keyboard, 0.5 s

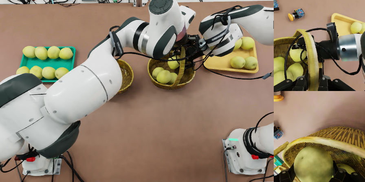R 208 860 501, -70 72 -6, 58 51 -63, 72. L 210 665 460, 42 89 19, 91 -42 -3, 21. Camera 938, -1 94 35, 100 1 0

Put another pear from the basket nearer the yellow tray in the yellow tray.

R> d64 r45 w17 k2 e2 l7 x40 L> x21
